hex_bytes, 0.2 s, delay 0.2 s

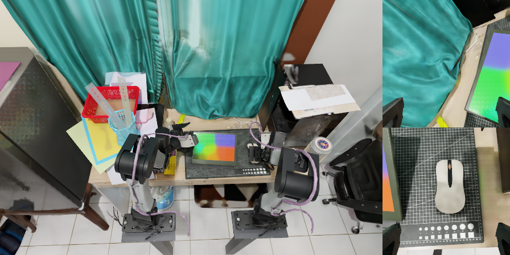R 322 950 508, 0 83 55, 100 0 0, 87. L -8 864 565, 69 26 67, 35 69 -63, 84. Camera 1098, -1 82 57, 100 1 0

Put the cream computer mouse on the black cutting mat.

8068027FD8008008000608008008008008008000D3
